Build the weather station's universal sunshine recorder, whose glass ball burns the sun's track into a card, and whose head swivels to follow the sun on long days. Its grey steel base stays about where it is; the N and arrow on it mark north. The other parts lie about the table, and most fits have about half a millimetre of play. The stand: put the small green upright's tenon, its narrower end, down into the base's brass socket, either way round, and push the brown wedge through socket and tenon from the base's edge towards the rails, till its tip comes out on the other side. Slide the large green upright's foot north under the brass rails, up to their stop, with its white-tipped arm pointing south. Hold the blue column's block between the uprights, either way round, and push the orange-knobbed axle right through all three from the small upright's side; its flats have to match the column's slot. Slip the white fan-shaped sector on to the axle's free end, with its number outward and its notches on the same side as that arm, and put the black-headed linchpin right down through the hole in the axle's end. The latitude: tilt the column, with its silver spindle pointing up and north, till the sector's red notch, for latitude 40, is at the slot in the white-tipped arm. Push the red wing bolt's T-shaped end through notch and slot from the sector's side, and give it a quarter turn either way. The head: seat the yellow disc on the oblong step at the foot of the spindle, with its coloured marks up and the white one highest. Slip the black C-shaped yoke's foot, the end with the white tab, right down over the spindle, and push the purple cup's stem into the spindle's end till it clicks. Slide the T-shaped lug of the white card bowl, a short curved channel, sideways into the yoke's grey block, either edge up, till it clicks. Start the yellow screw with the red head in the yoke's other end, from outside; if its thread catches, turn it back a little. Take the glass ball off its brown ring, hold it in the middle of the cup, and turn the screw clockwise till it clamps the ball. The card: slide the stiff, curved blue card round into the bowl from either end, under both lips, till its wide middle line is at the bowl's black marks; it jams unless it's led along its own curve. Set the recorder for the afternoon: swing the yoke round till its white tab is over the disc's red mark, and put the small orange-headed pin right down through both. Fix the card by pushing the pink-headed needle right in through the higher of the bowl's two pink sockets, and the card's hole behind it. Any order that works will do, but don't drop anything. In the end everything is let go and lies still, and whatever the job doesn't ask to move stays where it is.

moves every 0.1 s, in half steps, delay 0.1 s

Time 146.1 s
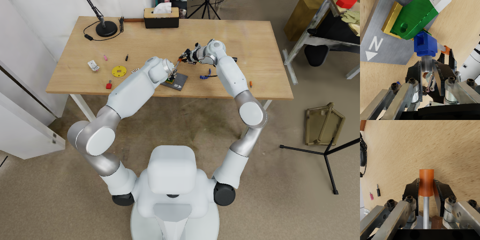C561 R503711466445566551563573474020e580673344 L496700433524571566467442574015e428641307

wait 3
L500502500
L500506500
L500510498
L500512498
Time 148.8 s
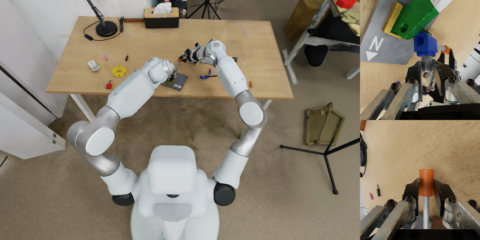C561 R503711466445566551563573474020e580673344 L496701433524571566467442574015e428641307

L498498500
L498500500
L498502500
L498502500
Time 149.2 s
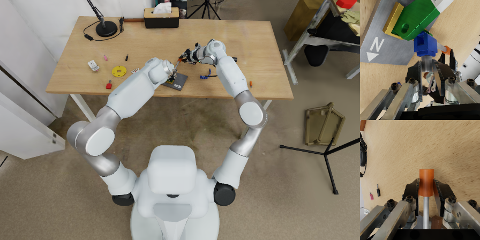C561 R503711466445566551563573474020e580673344 L496701433524571566467442574015e428641307

L498504500
L500502500
hold
hold
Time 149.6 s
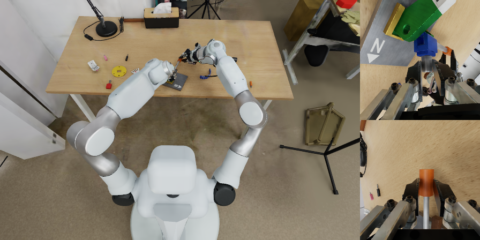C561 R503711466445566551563573474020e580673344 L496702433524571566467442574015e428642307

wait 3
L498504500
L498510500500502498490
L498514500
L498518500
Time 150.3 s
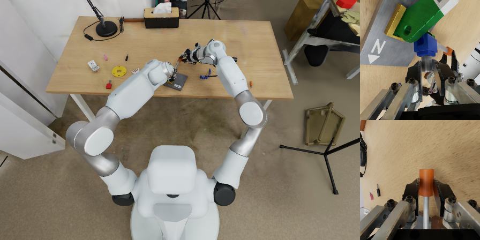C561 R503711466445566551563573474020e580673344 L495703433525570566467442574015e427642307

L500518500
L500518500502502500490
L500510500
L498504500
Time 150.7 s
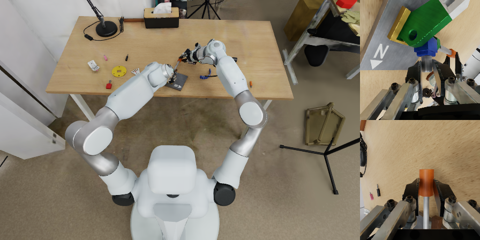C561 R503711466445566551563573474020e580673344 L496706433525570567467441574015e426642308

hold
hold
L496502499
L494502499498500500490
L494502501
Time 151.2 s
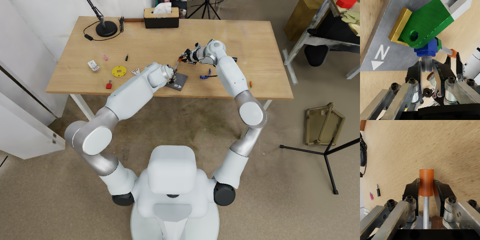C561 R503711466445566551563573474020e580673344 L496706433526570567468441574015e426642308

L495502503
L497502504
L501502504
hold
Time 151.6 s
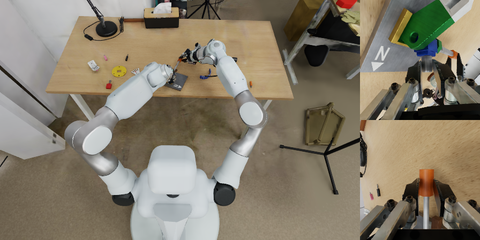C561 R503711466445566551563573474020e580673344 L495707433526570566467442575015e426642308

L504498501
L502496498
L503496496
L501496496
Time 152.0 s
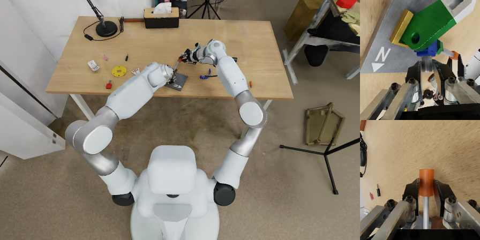C561 R503711466445566551563573474020e580673344 L495707433526571566467442575015e426642308

L499498496
L500498498
L500500502
hold
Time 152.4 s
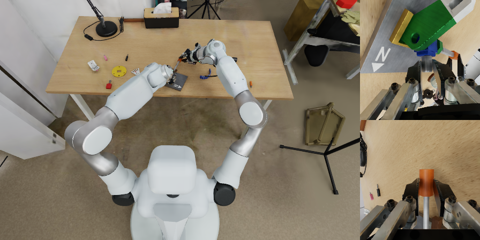C561 R503711466445566551563573474020e580673344 L495707433526571566467442575015e426642308

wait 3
R497500493 L502496500
R494500489502500498490 L502494500
R493498486 L500492500
R495500485 L500492500502500498490
R498500489 L500492500
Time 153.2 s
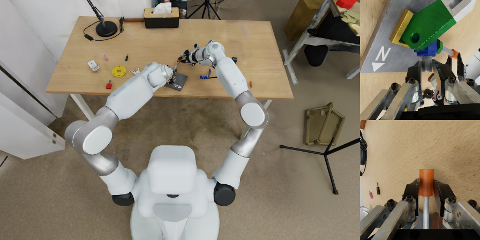C561 R502711464446566552564573475020e581672343 L495707433526571566467442575015e426642308

R499500494 L500492500
R499500494 L502494500
R497500493 L502494500
R497500493 L502494500
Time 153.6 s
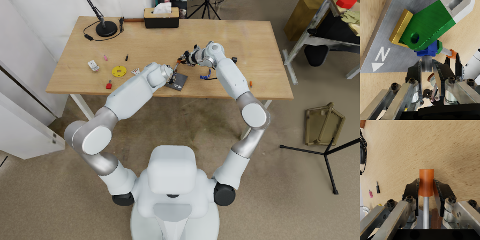C561 R501711462446566552564573475020e582671341 L495707433526570566467442575015e425642308

R496500491 L502494500
R496500491 L502496500
R497500495
hold
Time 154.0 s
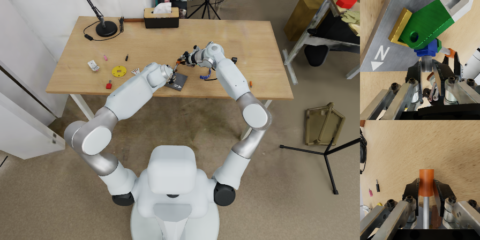C561 R501711461446566552564572475020e583670341 L495706433526570566467442574015e425642308

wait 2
R497502495
R496502491
R496502489
R496502491
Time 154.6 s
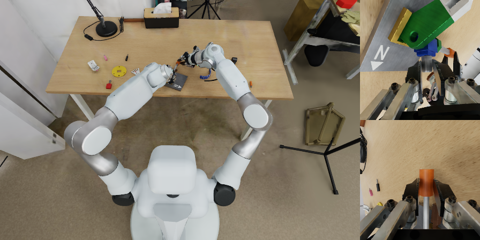C561 R501711460446566552564573475020e583670340 L495706433526570567467442574015e425642308

R497500493
R497500493
R497502493
R497502493
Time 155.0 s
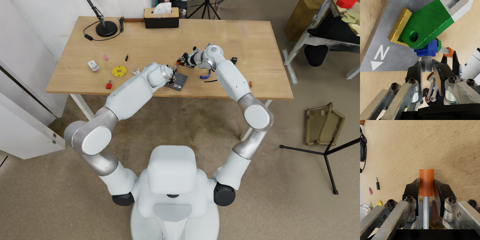C561 R500711459446566552564573475020e584670339 L495706433526570567467442574015e425642308

R497502495
R498500498e495492497
Re495492497
hold
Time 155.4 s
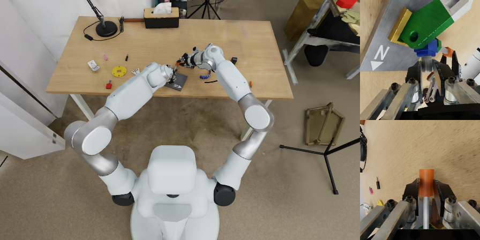C561 R500711458446566552564573475020e584669339 L495706433526570567467442574015e425642308

hold
hold
R495500493
R493502486
R491502482
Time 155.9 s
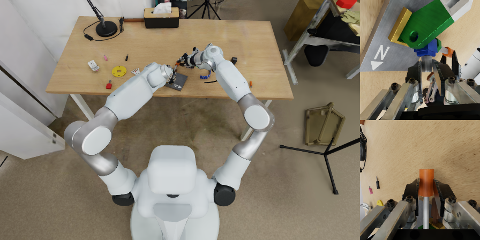C561 R500711458446566552564573475020e584668338 L495706433526570567467442574015e425642308

R489502475
R485502474 L500498500500500500519
R481502472 L500498500500500500519
R481504474 L498498502500500500515
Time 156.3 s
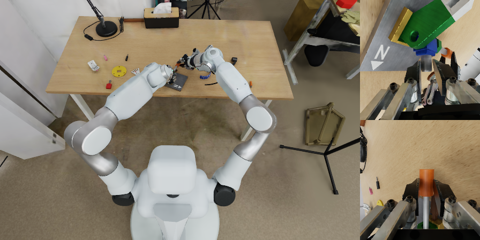C561 R499711455447566553564573474020e585667336 L495706432526570566467442574023e425642308

R494502489 L498502500500500500505
R494500491 L496494491
R493500493e495490493 L495490487
R495500493e495490493 L495488485
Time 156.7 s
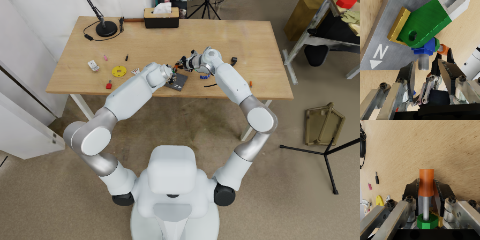C561 R498711453446566552564572475020e586667335 L495706432526570567467442574032e425642307

R497500495 L496496489
R496500497 L496496491
L494494489
L495492487
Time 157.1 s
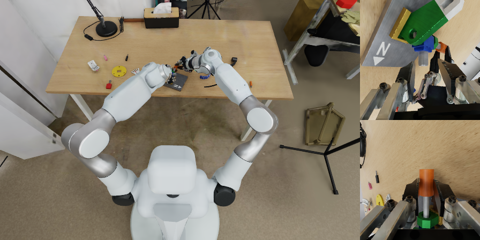C561 R497711452446566552564573475020e585666334 L494703430527570567467442574033e424642305

L495492487
L496496491
L497500495
L498504498
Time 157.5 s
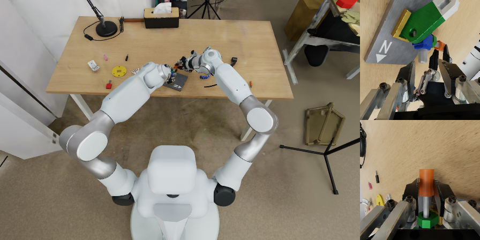C561 R497711452446566552564573475020e585666334 L494701429527569567467441574033e423641303

L498504498
L498504498
L498502498
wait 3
R496500491
R493500484
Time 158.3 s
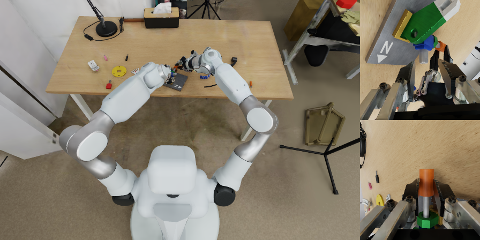C561 R497711452446566552564573475020e585665334 L494701428526570567467442574033e423641303

R492500480
R492500480
R495500487
R495500487
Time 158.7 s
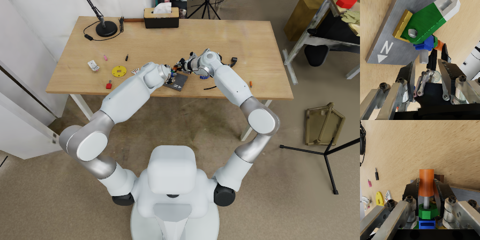C561 R496711449446566552564572475020e586664333 L494702428526570567467442574033e423641303

R495500487
R495500485
R495500485
R495500485e497488487
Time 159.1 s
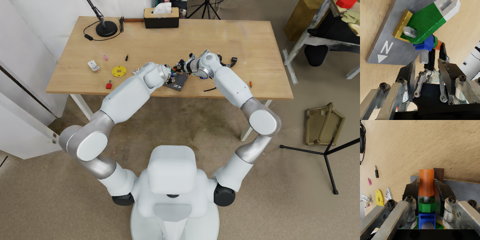C561 R495711446446566552564572475020e586664331 L494702428526570567467442574033e423641303

R495500487498500502490e496488489
R497500493
R499498496
R499498496
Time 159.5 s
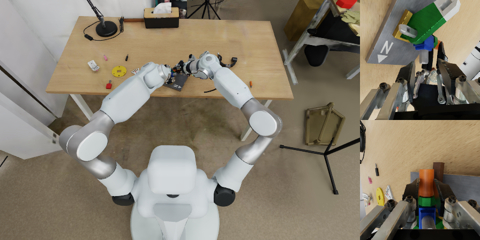C561 R494711445446566552564573474020e586662330 L494702428526570567467442574033e423641303

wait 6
L489490502504494491509
L479480504508488483509
L469476504509482477506
L465476503508478473500
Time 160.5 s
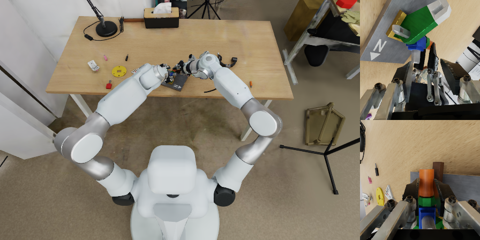C561 R494711444446566552564573474020e586662330 L491698429528565571457442570040e419642301

L460478504508476471500e479500465
L462480505508476473500e489496463
L460484504507474477500
L460486506505474475500
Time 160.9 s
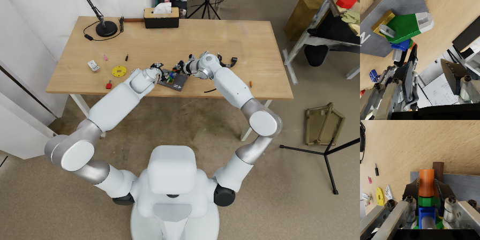C561 R494711444446566552564573474020e586662330 L483693431527555579434450557041e414642295

L460492506503472476500
L460494506501470476500
L462496505499470477500
L460498506498470479500
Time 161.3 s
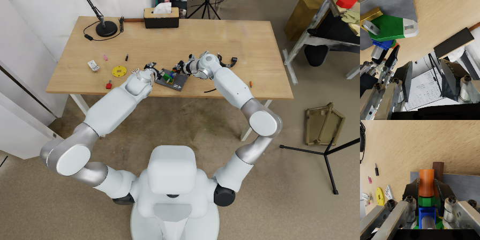C561 R494711444446566552564573474020e586662330 L474690432519549585416463540041e412642292

L460502508496470481500
L462506507494468480500
L460506508493468482500
L460508508491468484500
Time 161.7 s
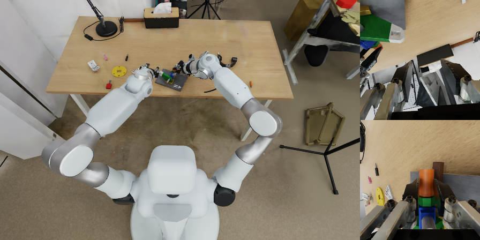C561 R494711444446566552564573474020e586662330 L466691433507551586405478520041e415641292

L457514510487468483500
L459518512487468485500
L457522512484468487500e507504538
L459524510482468486500e499508547
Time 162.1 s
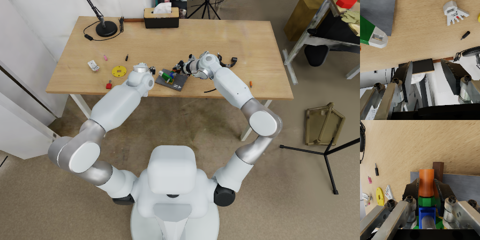C561 R494711444446566552564573474020e586662330 L457694434493559581400491499041e420640294

L463530511480470486500
L463532511478472487500
L461536510478474489500
L463534511481476492500e490520557
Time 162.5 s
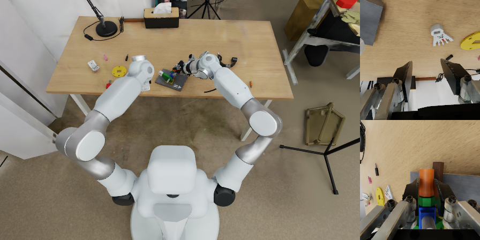C561 R494711444446566552564573474020e586662330 L451700435485570570402498481041e421641302

L474528509485482495500e479524553
L491528506491492494500
L497526505
L500526502498498500500
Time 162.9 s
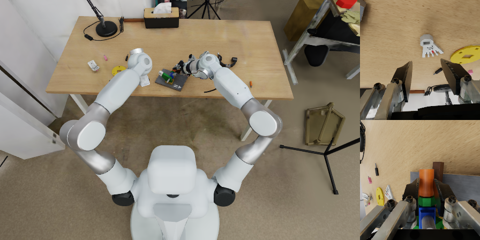C561 R494711444446566552564573474020e586662330 L445707436480578560405500469041e419645311

L498526500e482514519
L498522500496498499500e476516520
L500522498
L502520500
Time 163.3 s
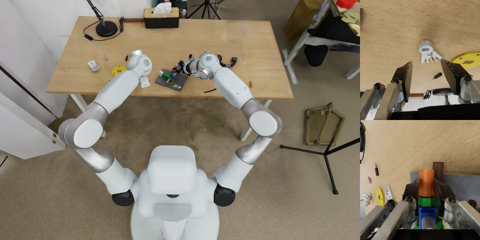C561 R494711444446566552564573474020e586662330 L444711437480579558405499468041e416647314

L500518500498498500500
L500516500
L500510498e490508510
L500506498e488508508
